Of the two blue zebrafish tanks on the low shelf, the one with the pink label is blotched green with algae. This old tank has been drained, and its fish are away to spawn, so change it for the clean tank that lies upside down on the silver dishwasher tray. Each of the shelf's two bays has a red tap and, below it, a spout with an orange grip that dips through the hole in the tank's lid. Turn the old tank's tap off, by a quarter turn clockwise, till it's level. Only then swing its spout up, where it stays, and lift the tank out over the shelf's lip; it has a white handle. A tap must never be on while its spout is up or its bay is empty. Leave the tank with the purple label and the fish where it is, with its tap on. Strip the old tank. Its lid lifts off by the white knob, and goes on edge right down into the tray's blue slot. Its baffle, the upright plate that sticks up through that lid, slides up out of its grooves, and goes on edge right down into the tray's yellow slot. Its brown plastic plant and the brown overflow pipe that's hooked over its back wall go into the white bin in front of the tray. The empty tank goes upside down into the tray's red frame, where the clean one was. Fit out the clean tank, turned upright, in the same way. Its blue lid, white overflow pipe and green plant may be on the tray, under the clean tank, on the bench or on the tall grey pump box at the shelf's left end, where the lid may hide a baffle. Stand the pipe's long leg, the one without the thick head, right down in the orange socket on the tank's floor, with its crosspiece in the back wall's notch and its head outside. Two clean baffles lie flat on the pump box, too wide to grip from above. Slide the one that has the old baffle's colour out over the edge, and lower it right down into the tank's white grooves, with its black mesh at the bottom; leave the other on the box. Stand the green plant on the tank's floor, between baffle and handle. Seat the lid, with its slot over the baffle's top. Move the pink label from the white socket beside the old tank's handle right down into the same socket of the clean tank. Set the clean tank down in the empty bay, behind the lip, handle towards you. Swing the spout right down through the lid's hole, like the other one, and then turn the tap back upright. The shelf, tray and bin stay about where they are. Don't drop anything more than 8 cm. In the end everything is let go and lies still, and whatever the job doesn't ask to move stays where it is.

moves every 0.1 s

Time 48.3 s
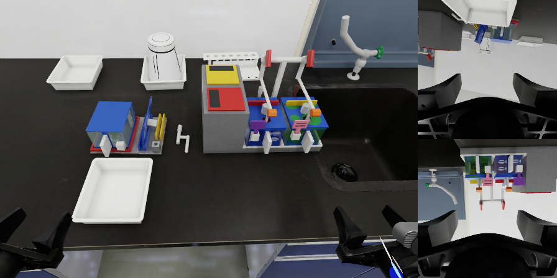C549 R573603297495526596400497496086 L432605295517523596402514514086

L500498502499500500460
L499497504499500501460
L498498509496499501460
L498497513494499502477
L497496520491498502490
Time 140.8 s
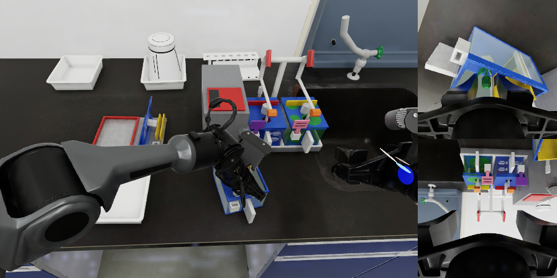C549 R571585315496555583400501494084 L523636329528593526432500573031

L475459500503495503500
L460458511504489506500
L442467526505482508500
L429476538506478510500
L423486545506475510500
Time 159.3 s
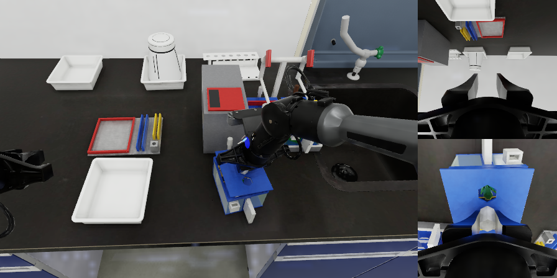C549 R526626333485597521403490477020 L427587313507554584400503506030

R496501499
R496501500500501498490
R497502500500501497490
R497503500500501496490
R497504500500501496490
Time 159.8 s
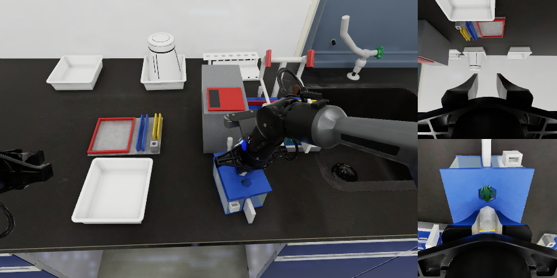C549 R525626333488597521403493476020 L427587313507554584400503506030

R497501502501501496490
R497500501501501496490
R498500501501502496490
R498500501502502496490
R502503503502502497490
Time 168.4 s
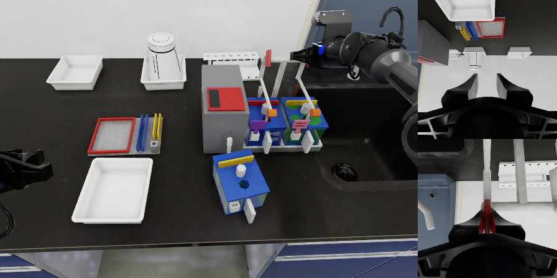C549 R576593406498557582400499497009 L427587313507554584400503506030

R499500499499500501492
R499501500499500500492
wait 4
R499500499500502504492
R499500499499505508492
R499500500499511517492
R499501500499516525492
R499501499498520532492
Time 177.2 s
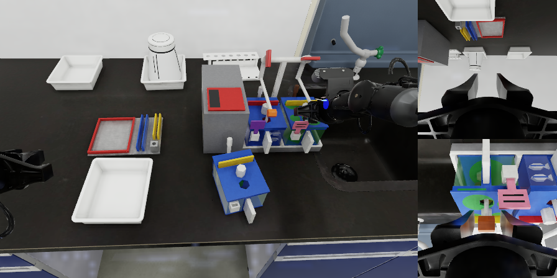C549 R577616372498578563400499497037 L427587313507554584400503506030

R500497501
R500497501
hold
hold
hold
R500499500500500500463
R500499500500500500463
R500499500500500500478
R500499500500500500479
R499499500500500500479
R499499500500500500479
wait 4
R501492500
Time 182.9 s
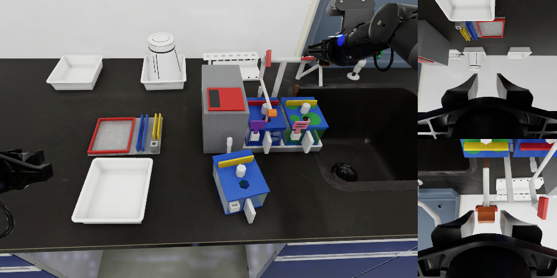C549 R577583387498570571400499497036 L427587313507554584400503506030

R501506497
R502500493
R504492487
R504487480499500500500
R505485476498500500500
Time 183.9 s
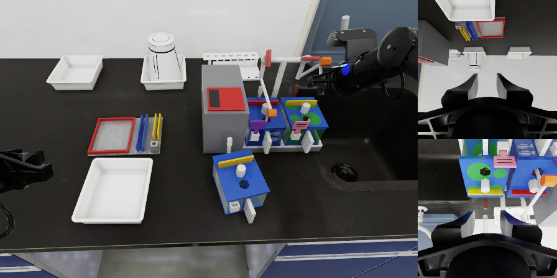C549 R577597367497582557400500496036 L427587313507554584400503506030

R505589468481498497500
R503581477485499498500
R501577485487501499500
R500559495491502500500
R499542500494502501500
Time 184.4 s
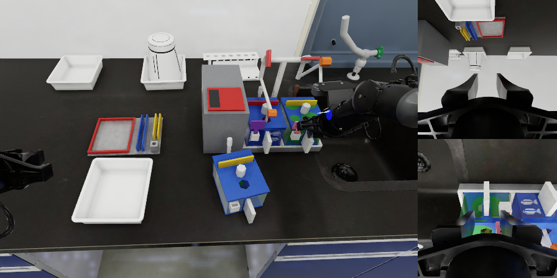C549 R578623359498590544400500496036 L427587313507554584400503506030

R501523501497502500500
R501511500
R501509498
R501509497497500500500
R501509497497500500500
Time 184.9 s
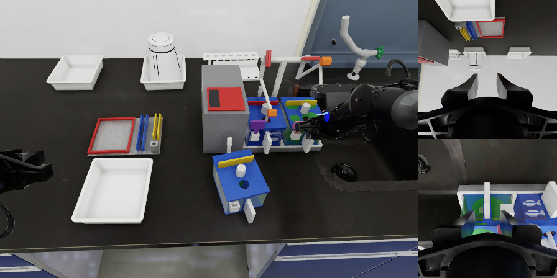C549 R578624360499590544400499498036 L427587313507554584400503506030

R500510497497499500500
R499510497497499500500
R499509497497499500500
R499509497497500500500
R499507498
R500505498
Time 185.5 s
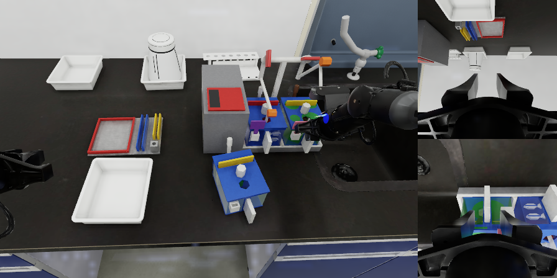C549 R578626359498590543400499498036 L427587313507554584400503506030

R500503498
hold
hold
R499507503500500500493
R498513507500500500493
R499517510
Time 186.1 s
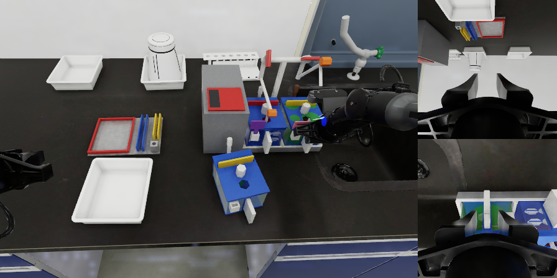C549 R578630359498591541400499498030 L427587313507554584400503506030

R499517513
R499513514
R499509514503500500500
R501502509
R502495505
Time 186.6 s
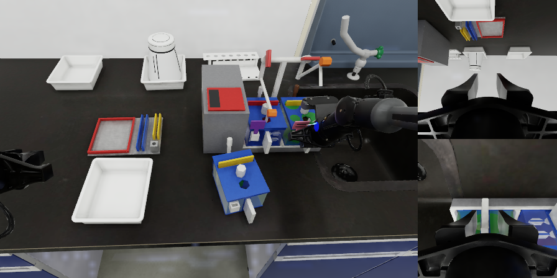C549 R577636362498592540400499497030 L427587313507554584400503506030

R502493504
R502493504
R502493504
R502493504
R502493504
R502494504
R502494503
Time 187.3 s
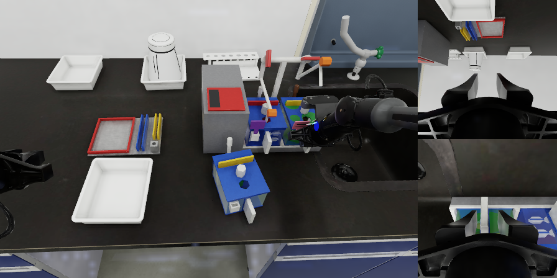C549 R577636362498591541400499497030 L427587313507554584400503506030

R502495502
R502497501
R501499501
hold
R500500500499501500470
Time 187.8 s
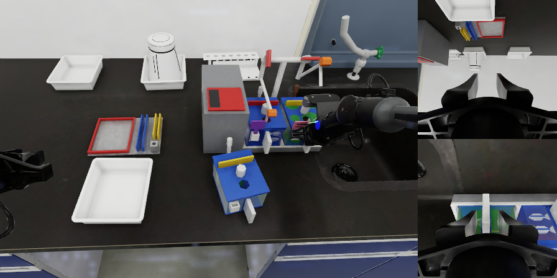C549 R577635363498591542400499497030 L427587313507554584400503506030

R500500500499501500470
R500500500499501500485
R500500499499500500491
R500500499499500500491
R500501500499500500491
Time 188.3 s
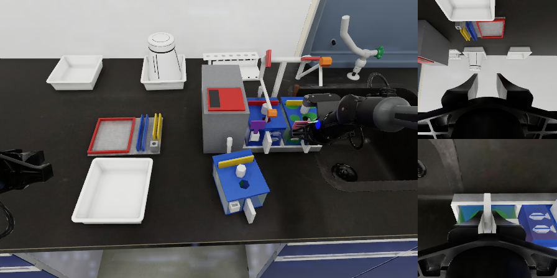C549 R577634363498591542400499498010 L427587313507554584400503506030

R500501500
R500501500
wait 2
R500487506504501500491
R501472512508501499491
R503473501507501499491
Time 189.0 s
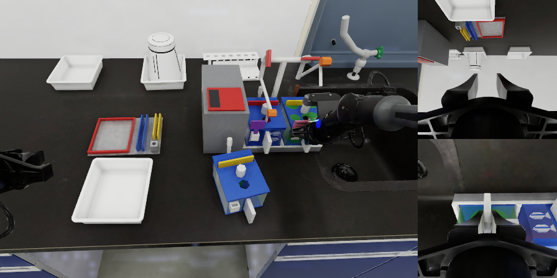C549 R578634363499591541400499498010 L427587313507554584400503506030

R503475490506501500491
R503477479507500500491
R504481473506500500491
R504483473507500499491
R504483475508500499491
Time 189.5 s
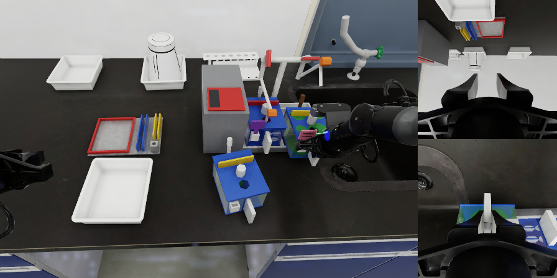C549 R578631348499593538400499499010 L427587313507554584400503506030

R504483476509500499491
R505484476508500499491
R504485475507500499491
R504487474506500499491
R502490474506499499491
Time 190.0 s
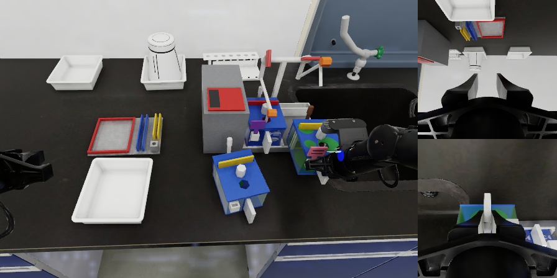C549 R579629332499593538400499500010 L427587313507554584400503506030

R500493473506497499491
R488501464505491499491
R478508456505485499491
R474512456504482499491
R473514458504482499491
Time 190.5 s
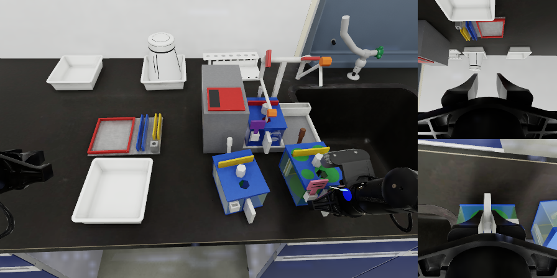C549 R572631310493593537401499485010 L427587313507554584400503506030

R483517475503488499491
R492520489503493499491
R498516500503497499491
R501513505504499499491
R500505507503500499491
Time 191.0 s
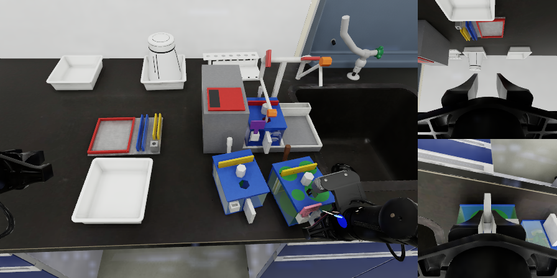C549 R568637304489592538403499475010 L427587313507554584400503506030

R500500508503499500491
R500499507
R500499507
R501500506
R502500506
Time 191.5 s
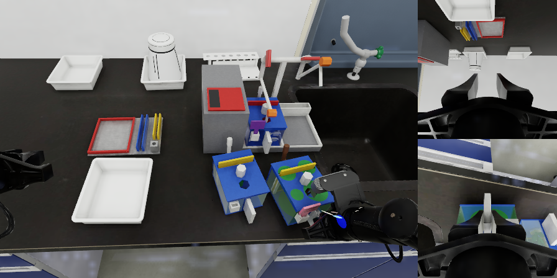C549 R568636304488591539403499474010 L427587313507554584400503506030

R502500506
R502500506
R502500506
R502501505
R502501503
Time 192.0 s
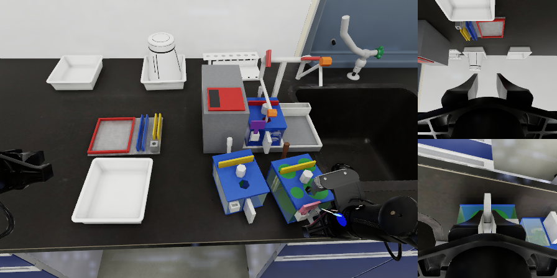C549 R568636305488591540403499474010 L427587313507554584400503506030

R501501501
hold
hold
hold
R499504497499500499491
R498508494498499499491
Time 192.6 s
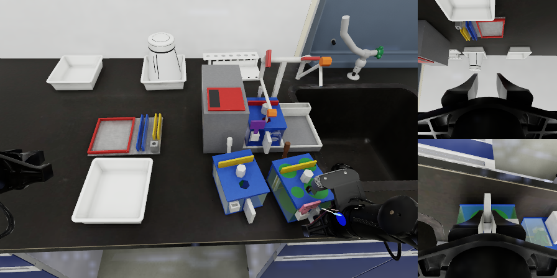C549 R568636306489591540403499475010 L427587313507554584400503506030

R498510494
R498512492497498500491
R497510493
R497508494
R498506495
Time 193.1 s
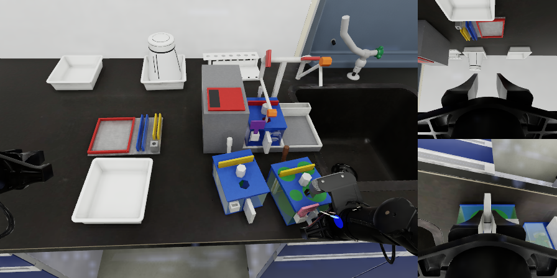C549 R568639305489591539403499475010 L427587313507554584400503506030

R498506495
R499504497500499500491
R499501499
R499501498
R498502496
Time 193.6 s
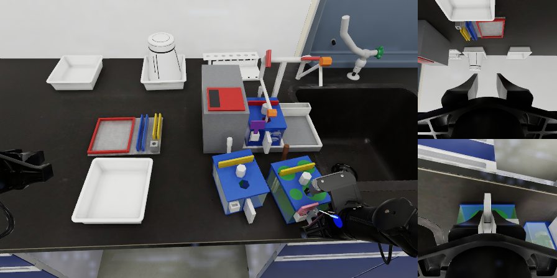C549 R568640306490591540403500475010 L427587313507554584400503506030

R498501497
R498501497
R498501497
R498501496
R498501496
R498501497
R498501497
R499501498
R499501498
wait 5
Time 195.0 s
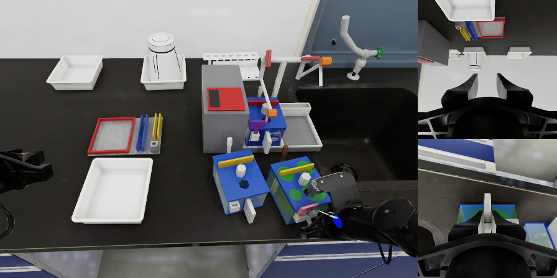C549 R568640306489591540403500474010 L427587313507554584400503506030

R499502497499500500517 L507502500499503500500
R498503495498499500517 L515504500499506500500
R497504493497499501513 L534509500499513500500
R497506490496499501500 L549514501498519499500
R498502490497499501500 L565518501498524498500
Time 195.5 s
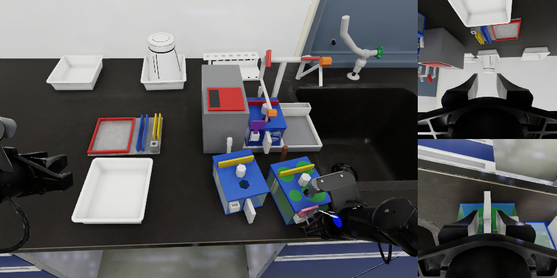C549 R568640306489591540403499475026 L439590313520555581403503523030

R499499491498500501500 L575520500498527498500
R501494490 L581517500500528497500
R502491488498500499500 L583514500502527498500
R504485485 L583512499503525498500
R506481484497501499500 L584512497503524497500
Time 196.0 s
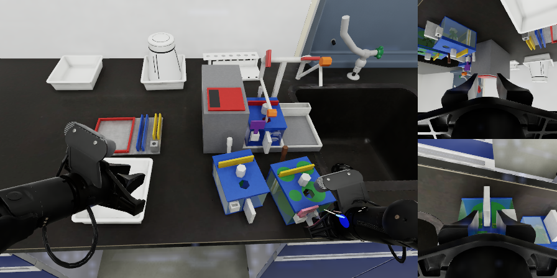C549 R569634304489590541403499475026 L472601312550558564419505558030

R516473486501507499500 L584508497505523496500
R525468489505513498500 L585505497506522494500
R540457491512522496500 L584502496507521493500
R551448493518529495500 L584500496508521492500
R558441493522533494500 L584497496509520490500
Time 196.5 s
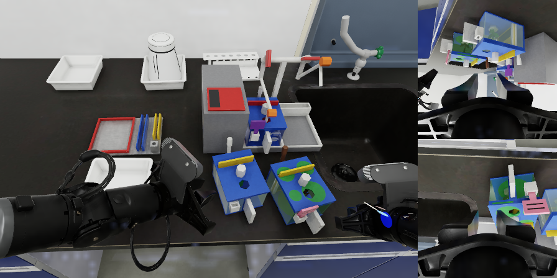C549 R582615301505582558400506501026 L506610309569554547441505581030

R559438494524535493500 L584494496510520489500
R559434494526535492500 L584492495510519487500
R561431494529535491500 L584489495510518486500
R556435493527531492500 L578487495510516485500
R550439494526528492500 L571485496510515485500
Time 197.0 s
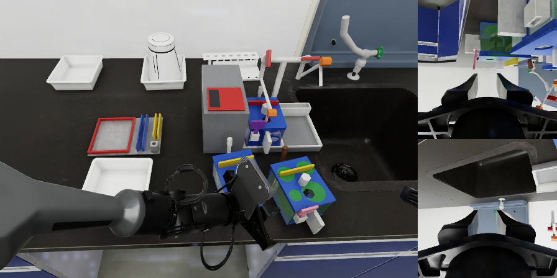C549 R603592297541558570412506546026 L537619307583545532464502593030

R536453497520519493500 L552482498508511488500
R525464499517514495500 L537481499506507490500
R514481501509507496500 L518482501503503493500
R507492502504503498500 L507484503502501495500
R505495504 L503477504502500495500
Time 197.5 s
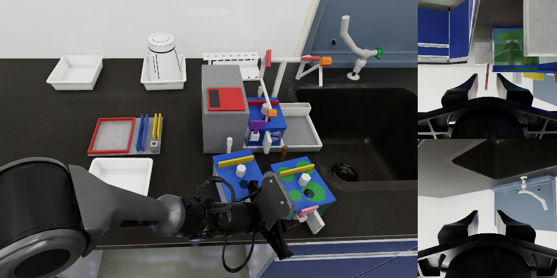C549 R611581294556546569423500563026 L550629304587543523475500597030

R504495505501499497500 L503469505502499493500
R504494506501499497500 L503463507503498492500
R504494506501499497500 L504461507503498492500
R504494506502499497500 L503462507503498492500
R504494506502499497500 L503462507503498492500
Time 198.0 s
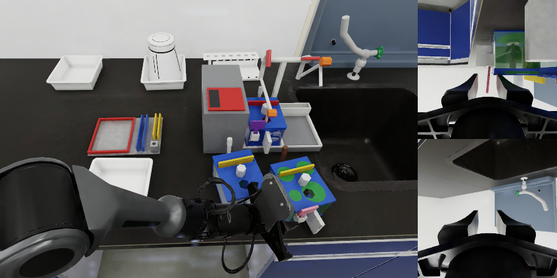C549 R611581294556546569422500563026 L550629304588542522475500597030

R504495506502499497500 L503465507503498493500
R504496505 L502472506502498494500
R503499503 L501483504501499497500
R502500501 L500493502
hold
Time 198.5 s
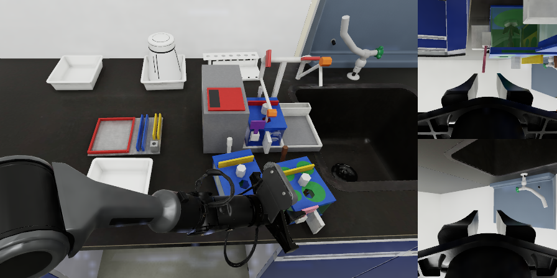C549 R612580295557543570422501563026 L551621306590537525474500596030

hold
hold
hold
hold
hold
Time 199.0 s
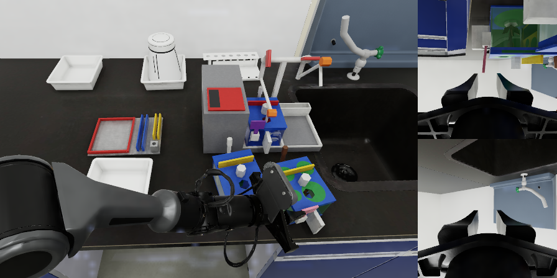C549 R612580295557543570422501563026 L551621306590537524474500596030

hold
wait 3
L503507498502500502500
L506514497503501504500
L512517496506501505500
L516519495507501505500
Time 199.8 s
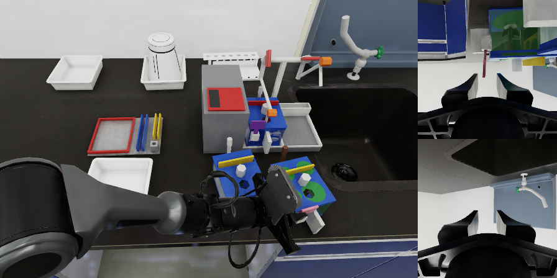C549 R612580295557543570422501563026 L553623306589539525474495597030

L518517498505501504500
L519513501
L516511502
L514510501
L509504500500500499500
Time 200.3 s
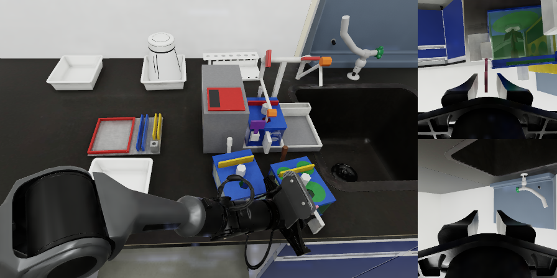C549 R612580295557543570422501563026 L559628307588540526475491596030

L505497500500499497500
L503496499
L502496499
L502497497
L502497497
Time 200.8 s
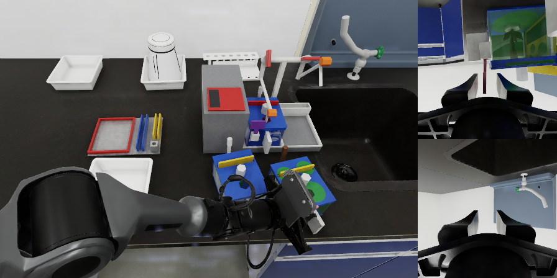C549 R612580295557543570422501563026 L559627308588539527474492596030

L502498497
L502498497
L502498497
L501499497
hold
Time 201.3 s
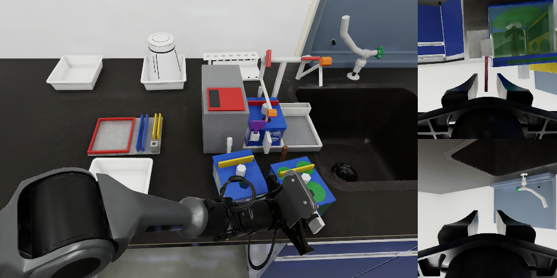C549 R612580295557543570422501563026 L560627307589537527474492596030

hold
hold
hold
L499501500500500501470
L500502500500500501470
L500501500500500501485
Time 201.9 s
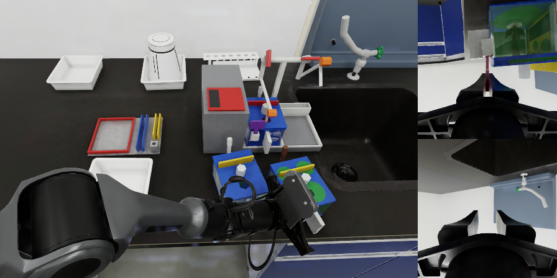C549 R612580295557543570422501563026 L560626307589537527474492596004

hold
hold
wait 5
L500493500
L500484500
L500475499
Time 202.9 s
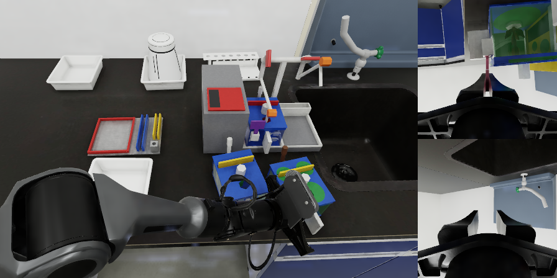C549 R612580295557543570422501563026 L559626307587541527474492596004

L501465499
L496464501500501496497
L491463503499500493497
L480465506499501491497
L471467508500501492497
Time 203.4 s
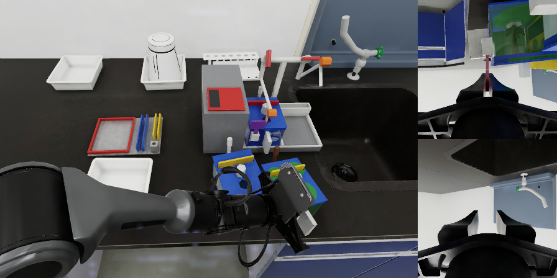C549 R612580295557543570422501563026 L555623306585545526473495596004

L455470510500502492497
L442472514500502493497
L434474517500502493497
L433476518499502493497
L448482513500503493497
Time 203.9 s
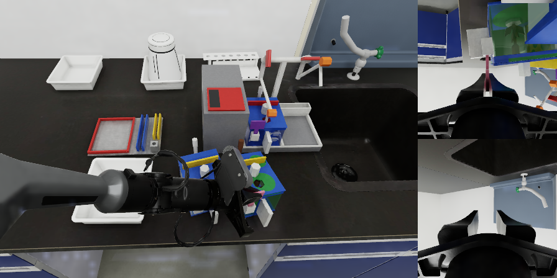C549 R612580295557543570422501563026 L527619312586545524472502596004

L463487508501503493497
L483495503502503494497
L494507501501502496497
L499511499500502498497
L501506498
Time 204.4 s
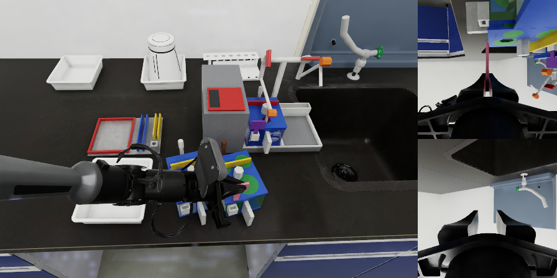C549 R612580295557543570422501563026 L522614314590538522477497597004

L501504500
L500505500497499499497
L500505500497500499497
L500505500
L500505500497499499497
L500505501497499499497
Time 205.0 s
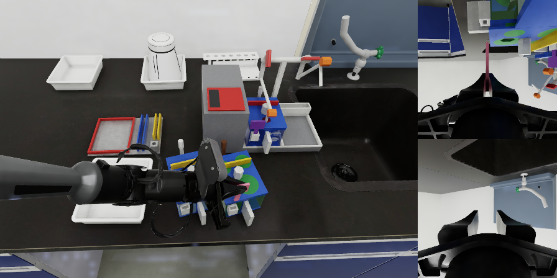C549 R612580295557543570422501563026 L522614313590538521478497598004

L500505501497499499497
L500505501
L499504502
L499502502
hold
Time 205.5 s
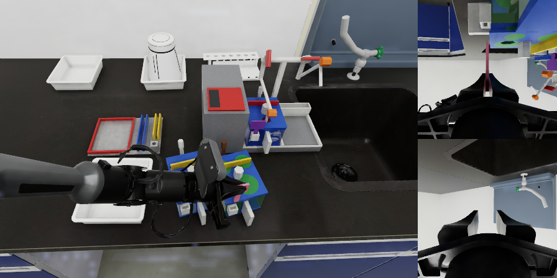C549 R612580295557543570422501563026 L522615314590538521477500597004

hold
hold
L492499498
L484498497
L467498496500499501497
L454496494500498501497
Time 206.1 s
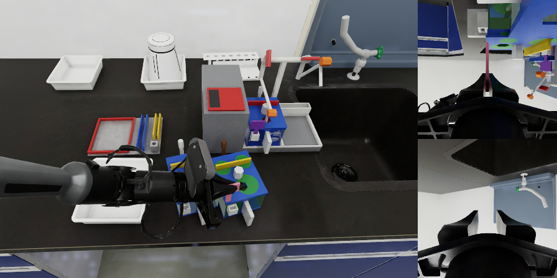C549 R612580295557543570422501563026 L517615314590538522475501597004

L442496492499498501497
L436497490499497501497
L447502490
L461506491
L479513493
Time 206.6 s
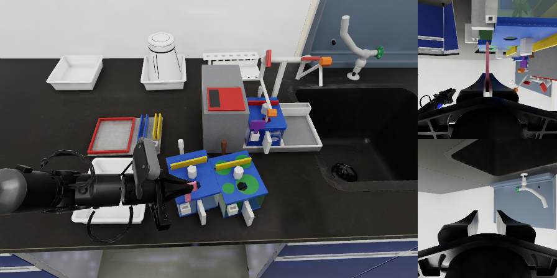C549 R612580295557543570422501563026 L494613313589537527470502595004

L491518495499501501497
L499513497501501501497
L502507499
L502504500
L502504498
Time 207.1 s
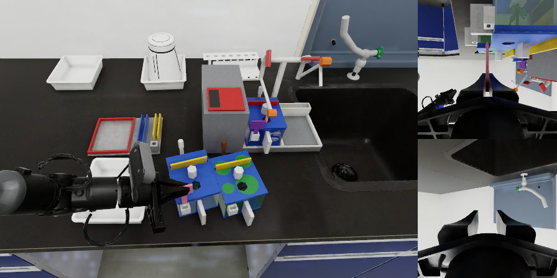C549 R612580295557543570422501563026 L493615313589537527471501596004

L501504498
L501505498
L501505498
L501505498
L501504499
L501504499
L500503500
L500503500
hold
